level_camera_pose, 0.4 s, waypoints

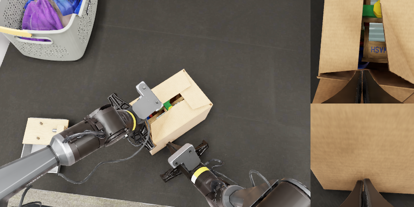R 47 814 178, -53 51 68, 79 0 61, 0. L -41 689 222, 21 92 34, 62 14 -77, 0. Camera 854, 0 93 36, 100 0 0
R512704294447551568579500561000 L490672305521592534562514423000

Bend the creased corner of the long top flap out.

R510703294446550568578500563000 L491674306523590537561516422000
